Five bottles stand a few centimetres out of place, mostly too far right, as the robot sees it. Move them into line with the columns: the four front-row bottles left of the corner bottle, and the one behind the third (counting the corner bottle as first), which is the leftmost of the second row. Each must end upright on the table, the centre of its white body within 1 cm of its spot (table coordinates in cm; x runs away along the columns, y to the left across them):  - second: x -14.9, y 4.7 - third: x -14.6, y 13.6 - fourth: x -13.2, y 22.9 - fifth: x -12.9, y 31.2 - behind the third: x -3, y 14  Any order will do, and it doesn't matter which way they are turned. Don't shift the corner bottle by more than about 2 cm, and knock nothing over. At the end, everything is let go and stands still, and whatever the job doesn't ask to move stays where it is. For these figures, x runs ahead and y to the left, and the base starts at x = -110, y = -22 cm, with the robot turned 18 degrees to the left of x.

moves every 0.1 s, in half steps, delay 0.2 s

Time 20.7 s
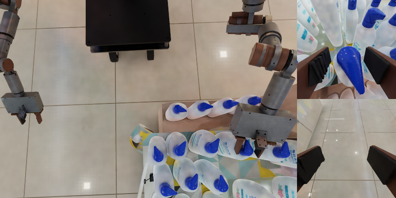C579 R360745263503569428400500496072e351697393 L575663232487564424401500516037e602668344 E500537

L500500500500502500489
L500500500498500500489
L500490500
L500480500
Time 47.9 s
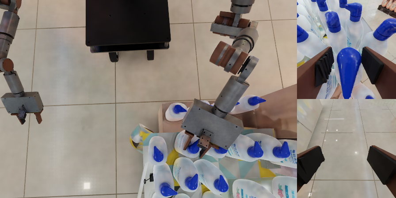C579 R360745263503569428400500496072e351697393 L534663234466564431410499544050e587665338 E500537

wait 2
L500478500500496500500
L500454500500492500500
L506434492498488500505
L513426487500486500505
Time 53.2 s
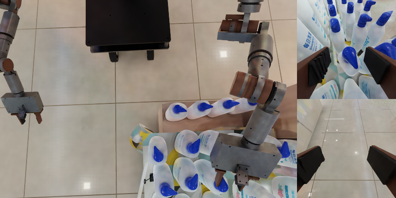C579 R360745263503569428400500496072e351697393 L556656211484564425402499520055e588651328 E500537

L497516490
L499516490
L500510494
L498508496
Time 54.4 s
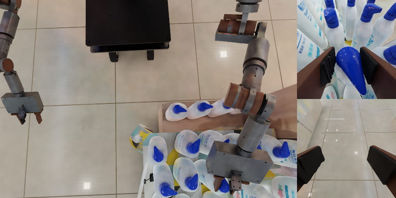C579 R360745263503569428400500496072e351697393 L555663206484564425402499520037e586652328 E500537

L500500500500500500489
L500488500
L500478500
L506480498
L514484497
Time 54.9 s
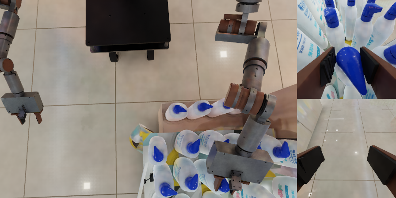C579 R360745263503569428400500496072e351697393 L555663207485565426402499520037e586651327 E500537

L510490497
L502496498
hold
hold
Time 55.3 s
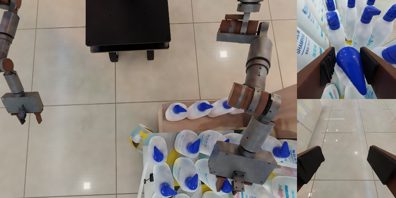C579 R360745263503569428400500496072e351697393 L556661207484565426402499520037e587650327 E500537

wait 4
L508498498
L514500497
L514500495
L508500496
L508498498
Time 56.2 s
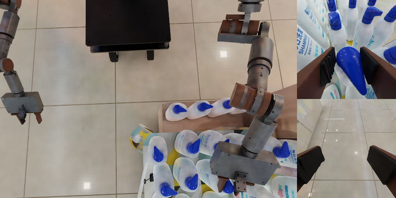C579 R360745263503569428400500496072e351697393 L558661206484565426402499520037e588650327 E500537

L510500499
L510500497
L510500497
L508500498
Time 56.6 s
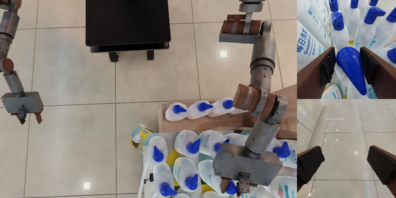C579 R360745263503569428400500496072e351697393 L560661205484565426402499520037e589649327 E500537

L504504500
L502506500
L502506500
L502506500
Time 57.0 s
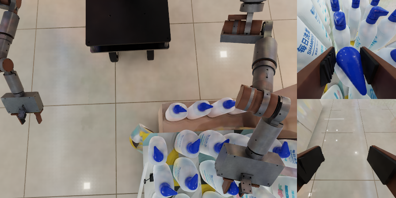C579 R360745263503569428400500496072e351697393 L561662205484565426402499520037e589649327 E500537

L502506500
L502504500
L500504500
L500504500
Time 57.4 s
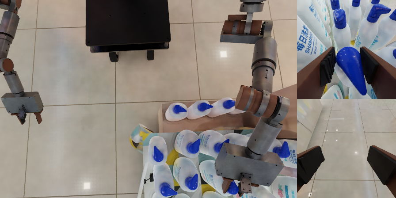C579 R360745263503569428400500496072e351697393 L561663205484565426402499520037e589650327 E500537

L500506500
L500506500
L500506500
L500506500
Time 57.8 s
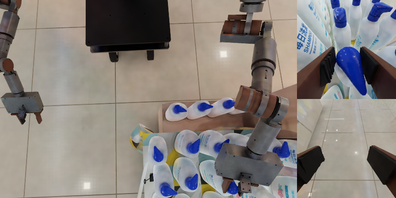C579 R360745263503569428400500496072e351697393 L561663205484565425402499520037e590650327 E500537

L500506500
L502508500
L502506500
hold
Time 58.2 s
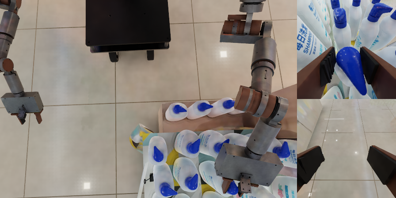C579 R360745263503569428400500496072e351697393 L561663205484564425402499521037e590651328 E500537

hold
hold
hold
L500502500500500500514
L500500500500500500513
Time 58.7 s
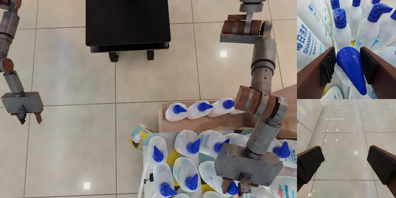C579 R360745263503569428400500496072e351697393 L561663205484564425402499521037e590651328 E500537

L500500500500500500505
hold
hold
hold
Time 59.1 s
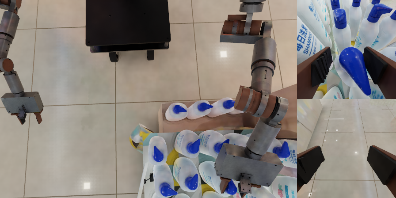C579 R360745263503569428400500496072e351697393 L561663205484564425402499521050e590651328 E500537

L501476514
L505450526
L508434538
L511424551
L513430561498500500519
L514438567498500500519
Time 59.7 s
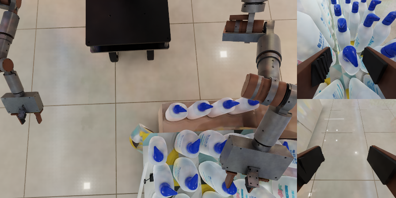C579 R360745263503569428400500496072e351697393 L563651213485564425402500520050e592650328 E500537

L508466538
L502492506
hold
hold
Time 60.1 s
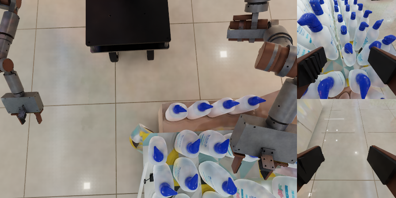C579 R360745263503569428400500496072e351697393 L565642222484563424402500520069e595651329 E500537

hold
hold
hold
hold
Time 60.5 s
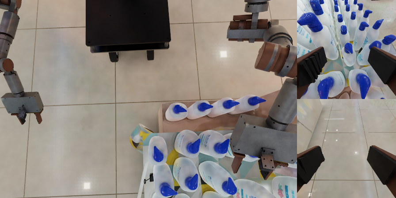C579 R360745263503569428400500496072e351697393 L565642222484563424402500520069e595651329 E500537

hold
hold
hold
hold
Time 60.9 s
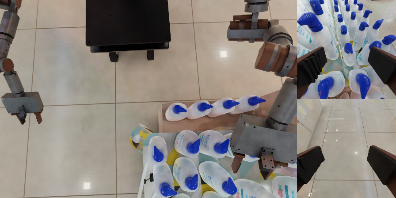C579 R360745263503569428400500496072e351697393 L565642222484563424402500520069e595651329 E500537

hold
hold
hold
hold
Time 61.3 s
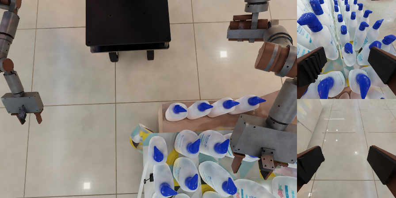C579 R360745263503569428400500496072e351697393 L565642222484563424402500520069e595651329 E500537

done
